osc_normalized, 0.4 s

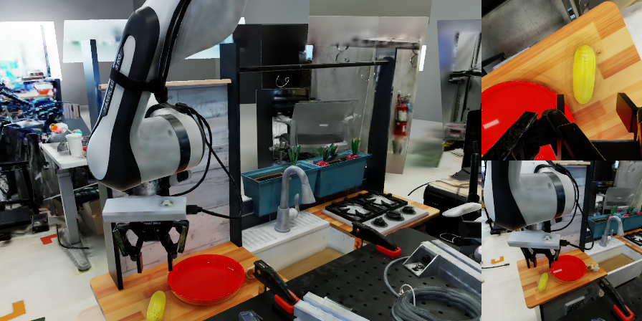R 533 266 114, 0 -1 -100, 46 89 -1, 55. Camera -82 456 517, 81 -52 -28, -54 -84 0

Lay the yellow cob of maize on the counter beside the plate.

[0.001, 0.002, 0.003, 0.000, 0.000, 0.000, -0.28]
